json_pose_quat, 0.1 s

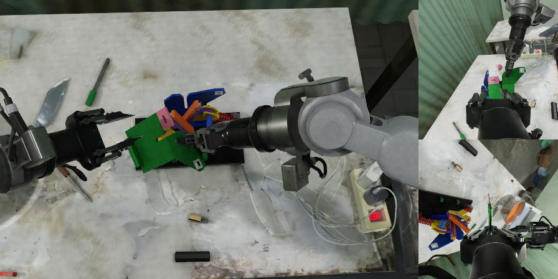R 400 31 257, 19 75 -64, -47 64 61, 5. L 414 110 292, 45 -63 -63, -89 -34 -30, 37. Camera 119 -7 996, 35 -2 -94, -5 -100 0
{"right": {"position": [0.400, 0.031, 0.257], "rotation": [0.189, -0.184, 0.885, 0.383], "gripper": 0.005}, "left": {"position": [0.414, 0.110, 0.292], "rotation": [0.118, 0.704, -0.563, 0.416], "gripper": 0.037}}

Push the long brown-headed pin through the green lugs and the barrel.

{"right": {"position": [0.398, 0.001, 0.259], "rotation": [0.211, -0.253, 0.868, 0.372], "gripper": 0.000}, "left": {"position": [0.407, 0.134, 0.284], "rotation": [0.061, 0.688, -0.605, 0.396], "gripper": 0.035}}
